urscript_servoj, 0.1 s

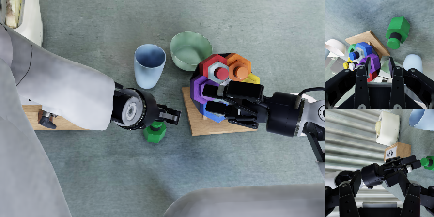R joints -9 -11 15 -110 2 20 53, 379 -32 238, 42 88 -24, 11 -31 -95, 68. L joints -84 20 -131 -90 -143 -10 -8, 429 28 116, 40 -55 -73, 51 80 -32, 39. Camera -24 178 845, 53 -17 -83, -11 -99 13
servoj([-0.1555, -0.1954, 0.2613, -1.9174, 0.0357, 0.3454, 0.9243]) # right
rq_move(59) # right
servoj([-1.4745, 0.3481, -2.2887, -1.5700, -2.4973, -0.1820, -0.1473]) # left
rq_move(141) # left

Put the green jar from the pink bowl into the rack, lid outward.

rq_move(66) # right
servoj([-1.4389, 0.3904, -2.2345, -1.5478, -2.4170, -0.0934, -0.1192]) # left
rq_move(140) # left
